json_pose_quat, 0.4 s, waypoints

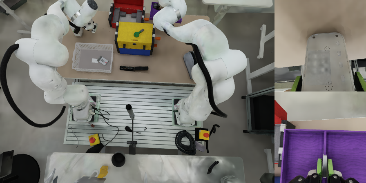R 614 -166 227, 45 -3 -89, -8 -100 0, 8. L 554 478 81, 7 60 -79, -99 13 0, 82. Camera -173 -29 1164, 22 1 -98, 4 -100 0
{"right": {"position": [0.614, -0.166, 0.227], "rotation": [0.008, 0.972, -0.040, 0.232], "gripper": 0.008}, "left": {"position": [0.554, 0.478, 0.081], "rotation": [0.241, -0.625, 0.711, 0.214], "gripper": 0.082}}

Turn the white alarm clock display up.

{"right": {"rotation": [0.009, 0.971, -0.037, 0.236], "gripper": 0.000}, "left": {"position": [0.553, 0.467, 0.096], "rotation": [0.243, -0.624, 0.711, 0.216]}}
